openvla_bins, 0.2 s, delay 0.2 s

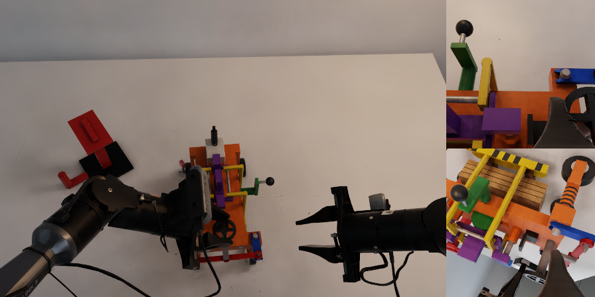R 139 144 672, -72 19 67, 9 98 -18, 34. L 0 136 680, 76 28 58, 10 84 -53, 39. Camera 813, 0 -54 -84

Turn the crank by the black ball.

128 128 128 128 128 128 89 128 124 131 128 128 128 0
